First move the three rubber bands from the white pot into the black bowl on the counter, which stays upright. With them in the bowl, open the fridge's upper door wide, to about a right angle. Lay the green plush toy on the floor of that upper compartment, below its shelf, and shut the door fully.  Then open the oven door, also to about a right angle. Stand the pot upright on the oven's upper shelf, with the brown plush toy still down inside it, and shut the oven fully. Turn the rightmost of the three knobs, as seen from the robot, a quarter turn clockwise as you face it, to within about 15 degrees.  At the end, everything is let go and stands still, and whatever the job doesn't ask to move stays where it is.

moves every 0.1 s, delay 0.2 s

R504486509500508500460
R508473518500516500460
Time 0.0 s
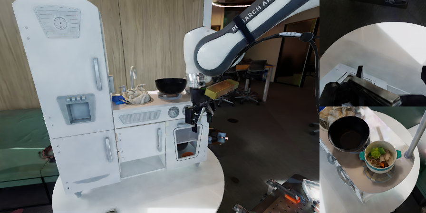C518 R539570386512599502422511438089e613455312

R512459526500523500460
R515450531500527500460
R515446531500528501469
R514446530500529501479
R513448528500529501490
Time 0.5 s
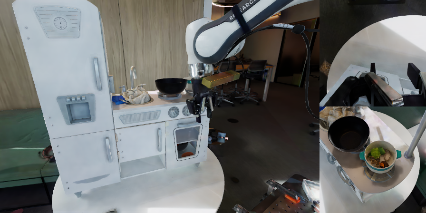C518 R543561394512599501411511455049e614455312

R512449528499529501500
R511452529499529501500
R510454531498529501500
R509459534498529500500
R507463537498529500500
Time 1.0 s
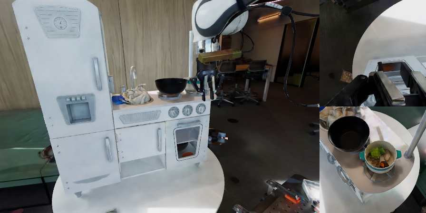C518 R549541406510599499401510492033e613455313

R504468541497529501500
R503471543497528501500
R502474546497528501500
R501477548497529501500
R498483535497521500500
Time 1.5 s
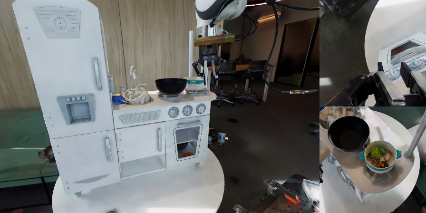C518 R553529420508600496404509526033e611455321

R497486536497521500500
R497487539497522500500
R498489532498518500500
R499490537498519501500
R499492541498521501500
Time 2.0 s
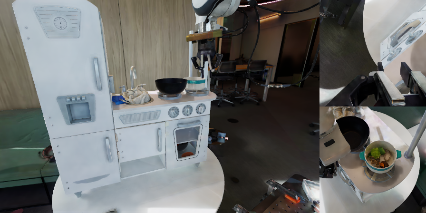C518 R553525434506600494414508551033e607457333

R498492535498518500500
R497493540498519500500
R497494544498521500500
R497494538498518500500
R498495541498519500500
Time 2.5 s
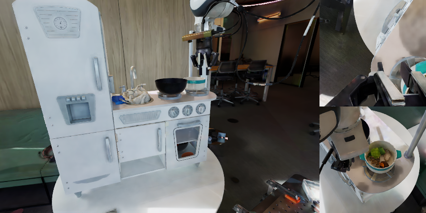C518 R553524447504600494428507569033e604461344

R498495540498519501500
R498494538498518501500
R498495528498513501500
R497495524498511501500
R496495521498511501500
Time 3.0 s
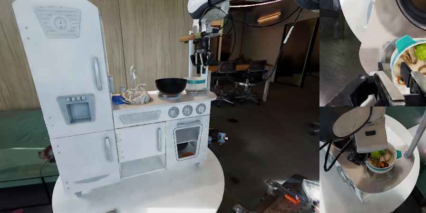C518 R553524460502600493444507582033e601466355

R496494519498510501500
R497494517498509501500
R497495515498508501500
R497495514498507501500
R497495512499507501500
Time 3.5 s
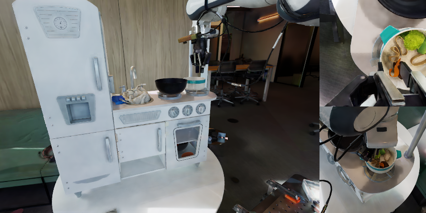C518 R553524466501600493452507588033e599471362

R497495512499507501500
R497495510499506501500
R497496507498505501500
R497496504498503501500
R498496502498502501500
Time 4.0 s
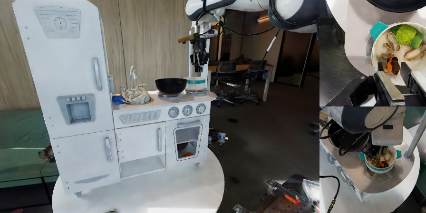C518 R553524470501600493457507590033e598474366

R498496500
R498496500
R498496499
R498496500
R499498500
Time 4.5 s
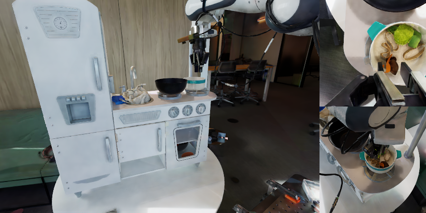C518 R552523470500600492458508591033e597476368

hold
hold
hold
hold
hold
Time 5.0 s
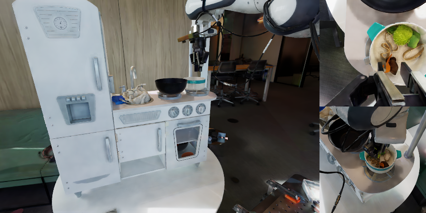C518 R552523470500600491459508591033e597477369

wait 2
R499515499498501500491
R497528497496502499491
R496538497494502499494
R497534498495501499500
R498530498
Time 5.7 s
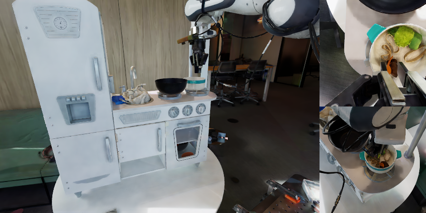C518 R551527470500599488460511591024e597477370

R499525498
R499521498
R499519497
R500516496
R501513496501501500500
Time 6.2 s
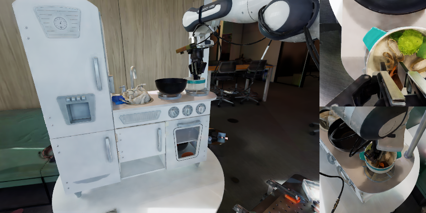C518 R551537470501599484461515591025e596479371

R501511495
R501509495
R501509495
R501508495
R502505495
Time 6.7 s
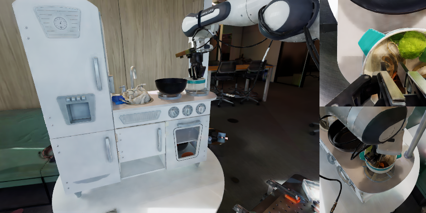C518 R550541470501599483461516591025e596479371

R502502495
R502501495
R501501495
R501501495
R502501494
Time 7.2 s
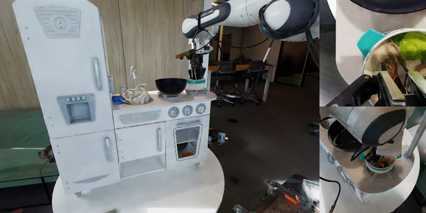C518 R550543470501599484462515591025e596478371

R502503494
R502504495
R501505497
R500504499
R499502501
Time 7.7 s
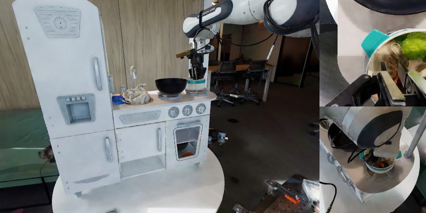C518 R551543468501599485462514591025e597476368

hold
hold
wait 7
R499500502499500500484
R499500502499500500484
R499500501499500500488
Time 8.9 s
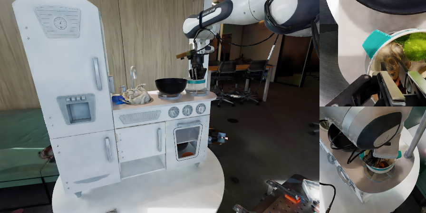C518 R551543468501599485462514591023e597476368

R500500500499500500494
R500500500499500500495
R501500499499500500495
hold
hold
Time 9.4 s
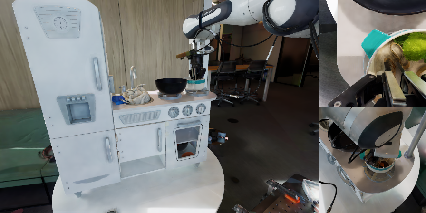C518 R551543469501599485462515591014e597477369

hold
hold
R500484499
R500469499501500500490
R500448505505500500490
R500434510510500501490
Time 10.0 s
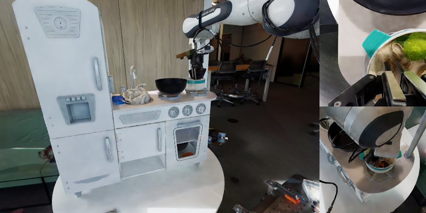C518 R551541468501599484462515591014e597477369

R500448509509500500490
R502467505506500499490
R503486501503500498490
R504497501502500497490
R504499501502500497490
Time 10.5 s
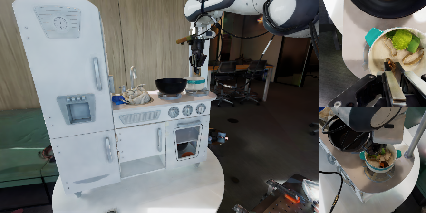C518 R550525470498600491461508592014e597477369

R504499501502500497490
R504499501
R503499501
R502499500
hold
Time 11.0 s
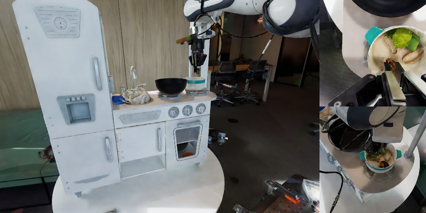C518 R550525471500600492461508592014e596477369

hold
hold
R487498492
R474498485501499501490
R462498479
R469499482
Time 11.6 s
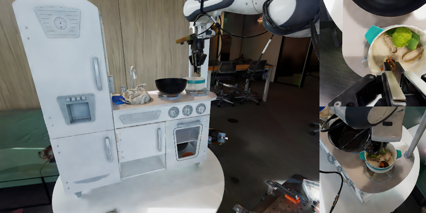C518 R549524470501600493461507592014e595476368

R468499481500498501490
R467500481
R462500479500497501490
R470500483
R468500482
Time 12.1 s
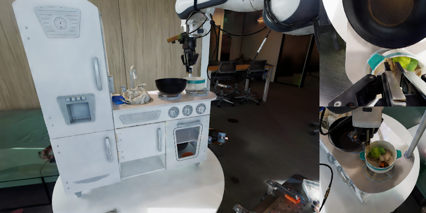C518 R535523462501600493459507591014e592475365

R467499482501498500490
R462499480
R471499485
R468501484501498501490
R466503484
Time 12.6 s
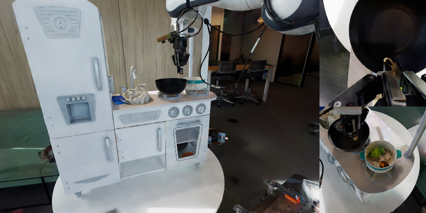C518 R523523455502600494457507590013e588475363

R461506482501497501490
R467521485501496501490
R474535490501496501490
R483545494501496501490
R493547497
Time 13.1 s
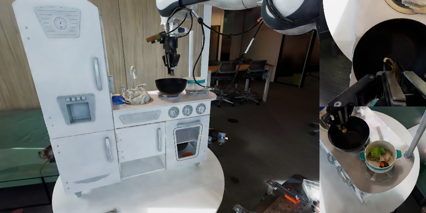C518 R510526449501600496453504588013e585475361

R498545497
R501529496
R503515495
R503503496500498501516
R503497496500498501516
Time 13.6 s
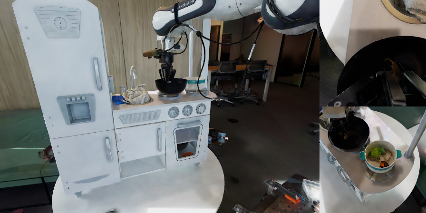C518 R508541449502600496452504588013e585475360

R502497497500498501516
R502499498500498501507
hold
hold
hold
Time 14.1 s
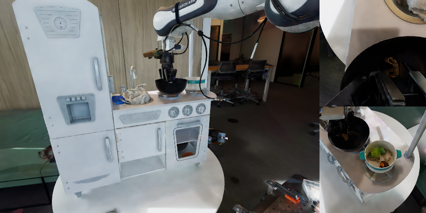C518 R509540448501600496452504588030e586474359

hold
hold
hold
hold
R501476502501499499500
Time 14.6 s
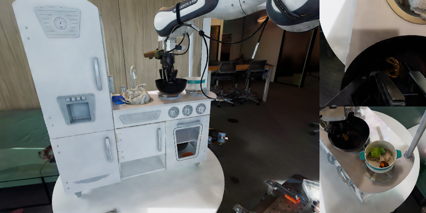C518 R509541447501600496450504587030e586473359

R502453503502497498500
R513448509502496498500
R523454514502496498500
R531467520501496498500
R538483524500497497500
R541493527500497497500
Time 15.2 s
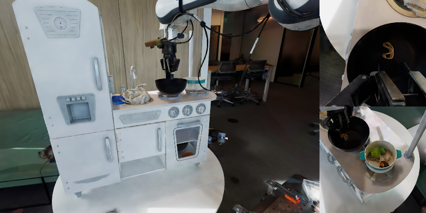C518 R514526451502600501447500585030e588472359

R542498527500498498500
R531499519
R530499518500498498500
R531499518
R534499520500498498500
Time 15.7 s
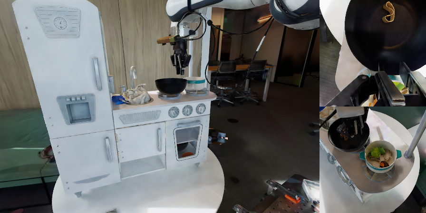C518 R528525461503600502444500583030e591472360

R529499517
R527498516500498499500
R522498514
R519498513
R516498512
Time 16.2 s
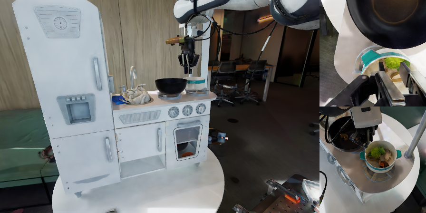C518 R539525467505600502442501582030e594472362

R513498511501499499500
R510498510
R508498509
R507498509
R508498509
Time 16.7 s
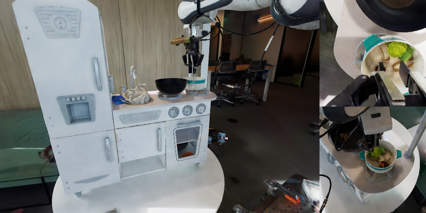C518 R545525470505600503442501581030e595472362

R508498510
R506498509
R503498507
R500499506
R499499505
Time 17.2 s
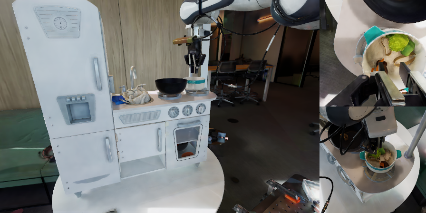C518 R548524471505600503441501581030e596472363

R499499505
R499499505
R498499505
R498500504
R497501503
R497502501
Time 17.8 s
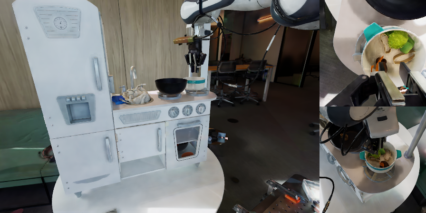C518 R548524472505600504441500581030e596472363

R498502500
R499501498
R500499498
R501499497
R501499497
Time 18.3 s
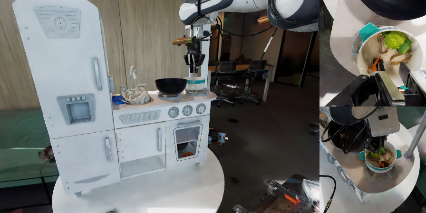C518 R547525473506600504441500581030e595473364

R501500498
hold
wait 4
R500515500500500500492
R501529501500500500492
R502539502501500500494
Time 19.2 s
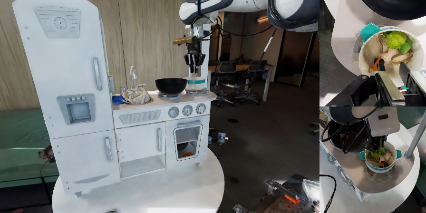C518 R547525473506600503441501581027e595473364

R501535502
R502532501
R502526500
R502522500
R502519499
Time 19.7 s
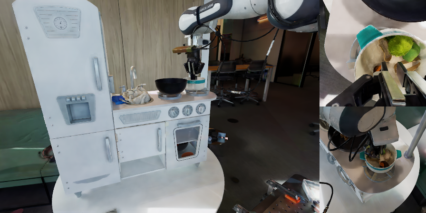C518 R547536474507600502441502581021e595473364

R502515498
R502512498
R502510498
R502510498
R502509498
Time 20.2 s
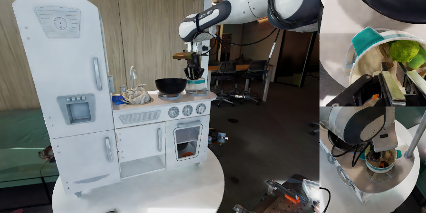C518 R548543474507600502441502581021e595473364

R502509498
R502506498
R501503498
R501501498
R501499498
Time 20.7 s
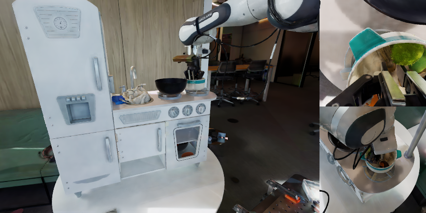C518 R548546474507600502441502581021e595473364

R501499498
R501499498
R501500498
R501500498
R501500498
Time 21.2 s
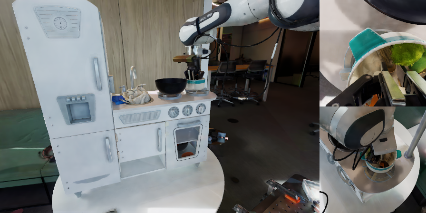C518 R548546474506600504441501581021e596473363

hold
hold
hold
R498501501
hold
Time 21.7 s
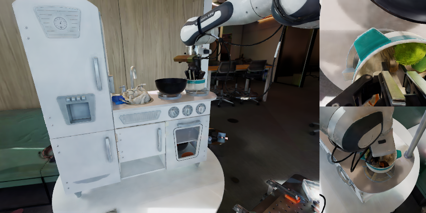C518 R549546473506600504441500581021e596472362

hold
hold
hold
hold
R500500502500500500484
R500500502500500500484
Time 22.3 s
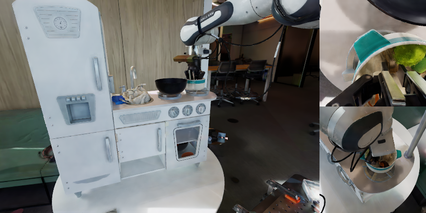C518 R548546473506600504441500581021e597472362

R500500502500500500487
R500500501500500500492
R499500501500500500493
R499500501500500500493
hold
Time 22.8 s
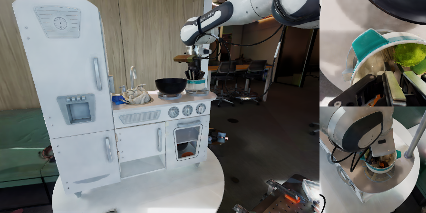C518 R548546473506600504442500581013e597472362

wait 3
R501490500
R502479498
R500464498
R499452496
R497443495
R496441495
R497458495
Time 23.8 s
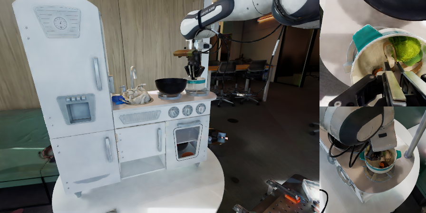C518 R548537474505600505442499581013e596472362

R497477497
R497493499
R497501499498499498490
R498502498
R498501497
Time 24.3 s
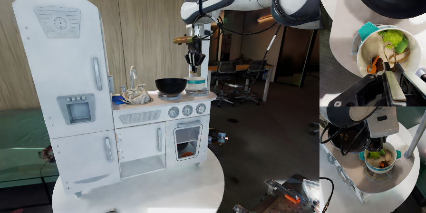C518 R547524474505600505442498582013e596472363

R499498497
R501497498
R502498499
R503499501
R503500501
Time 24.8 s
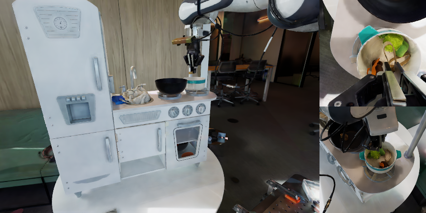C518 R546524473505600504442500581012e595473364

R503501501
R501501500
hold
hold
hold
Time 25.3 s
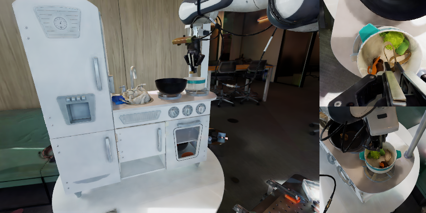C518 R547524473506600504441500581012e595473364

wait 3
R488499492499493501490
R475498484499485501490
R475498483499486501490
R469497478499483501490
R467496475499480501490
R475496479499484501490
R473495476499483501490
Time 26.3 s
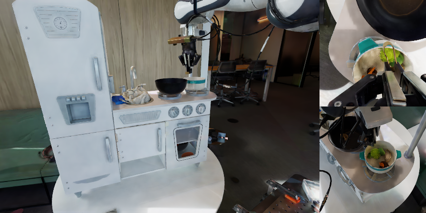C518 R537524468505600504427501569012e593473363

R471495474499480501490
R479496478500484500490
R478500477500482500490
R477504476500480500490
R478513478499476501490
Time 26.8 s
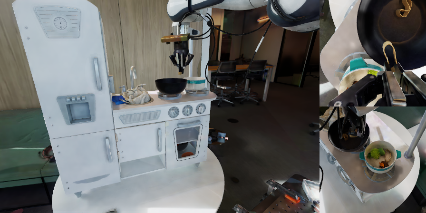C518 R526523462503600504414501551012e590473361

R480522481500474501490
R488533487500474501490
R495541491501475502490
R500534494501481502490
R503533494501486502490
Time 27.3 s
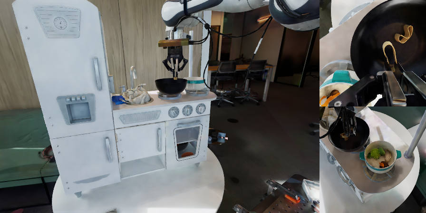C518 R519533457502600503402502521012e590472360

R504532493501490502490
R504521493501494502490
R503511492501497502490
R503501493501498502524
R502496493501499502524
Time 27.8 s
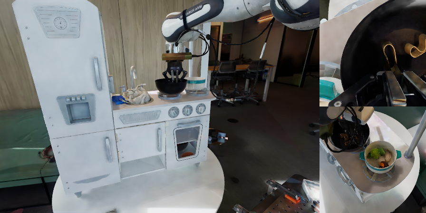C518 R519545457502600502400502508012e590472359

R502495494501500502524
R502496495501500502514
R502497495
R502499496
R501500498
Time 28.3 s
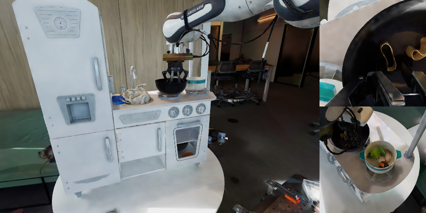C518 R519544456501600503400501507037e591471358

R499501499
R498501501
R498501501
R498501501
R498501502
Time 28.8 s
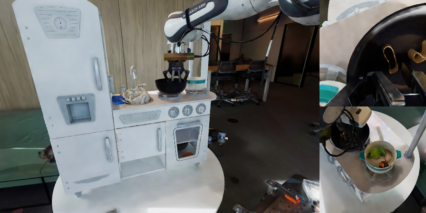C518 R520544455501600503400500507037e592469357

R498485502501492498500
R499470502501484497500
R501457503502477495500
R504450503502474493500
R511454507502473492500
R515461512502472491500
R524474519502472491500
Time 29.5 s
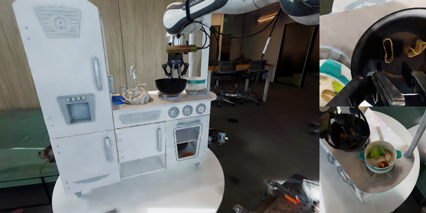C518 R520532455503600507402504482037e593469357

R529482525502472491500
R535491530501472492500
R539495532501473492500
R530498525501480494500
R527498525501481494500
